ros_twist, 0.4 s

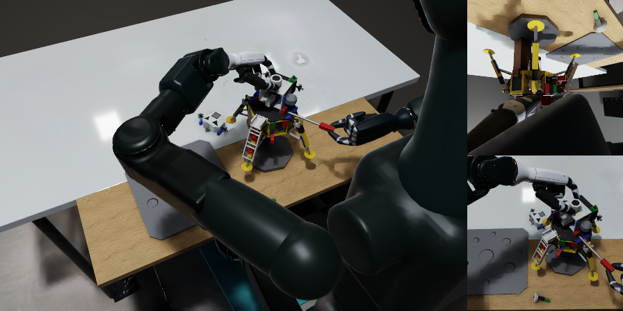R 328 -119 207, 68 56 -47, -63 77 1, 11, tips -32 66 213, -23 95 206, -28 67 143, -46 80 131, -69 89 130. L 472 -46 276, -31 -74 -60, 90 -42 6, 28, tips 7 69 218, 1 117 214, 16 73 153, 34 84 140, 58 94 142. Camera -140 383 901, 56 -28 -78, -45 -89 0

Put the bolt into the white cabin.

right_twist: {linear: {x: 0.016, y: 0.014, z: -0.002}, angular: {x: 0.00, y: 0.00, z: 0.00}}
right_gripper: {position: 0.000}
right_thumb: {thumb_x: 0.000, thumb_y: 0.000, thumb_z: 0.000}
right_index: {index_x: 0.000, index_y: 0.000, index_z: 0.000}
right_middle: {middle_x: 0.000, middle_y: 0.000, middle_z: 0.000}
right_ring: {ring_x: 0.000, ring_y: 0.000, ring_z: 0.000}
right_little: {little_x: 0.000, little_y: 0.000, little_z: 0.000}
left_twist: {linear: {x: 0.001, y: 0.001, z: -0.001}, angular: {x: 0.00, y: -0.01, z: -0.01}}
left_gripper: {position: 0.000}
left_thumb: {thumb_x: 0.000, thumb_y: 0.000, thumb_z: 0.000}
left_index: {index_x: 0.000, index_y: 0.000, index_z: 0.000}
left_middle: {middle_x: 0.000, middle_y: 0.000, middle_z: 0.000}
left_ring: {ring_x: 0.000, ring_y: 0.000, ring_z: 0.000}
left_little: {little_x: 0.000, little_y: 0.000, little_z: 0.000}
